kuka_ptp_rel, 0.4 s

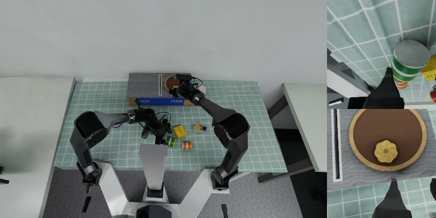R joints 34 103 -78 -27 47 52, 406 -125 148, 50 -6 -86, -10 -100 2, 48. L joints -48 105 -61 -41 40 -95, 183 -51 60, -12 -49 -86, 97 -26 1, 64. Camera -162 -24 914, 52 0 -85, 3 -100 2

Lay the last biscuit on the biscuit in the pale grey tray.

R: PTP_REL {A1 -0.84, A2 3.37, A3 -5.87, A4 3.38, A5 0.79, A6 -5.84}
R: GRIP(52.7)
L: PTP_REL {A1 -0.09, A2 -0.02, A3 -0.03, A4 0.05, A5 0.00, A6 -0.14}
L: GRIP(63.6)
